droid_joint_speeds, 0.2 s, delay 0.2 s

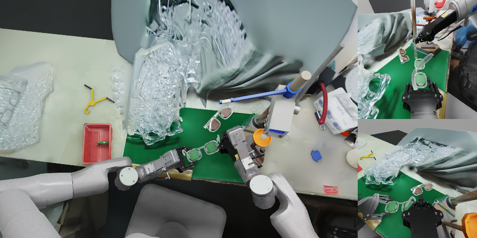R joints 22 45 -53 -114 48 33 -15, 444 -62 102, 66 49 -56, 65 -75 10, 0. L joints -19 53 73 -108 -40 -2 10, 351 31 16, 59 -70 -41, -77 -64 0, 44. Camera 195 28 1003, 27 8 -96, 30 -96 0

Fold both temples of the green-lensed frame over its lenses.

[-0.15, -0.26, -0.21, -0.05, -0.16, 0.02, -0.33, 1.00, 0.00, 0.00, 0.00, 0.00, 0.00, 0.00, 0.00, 1.00]
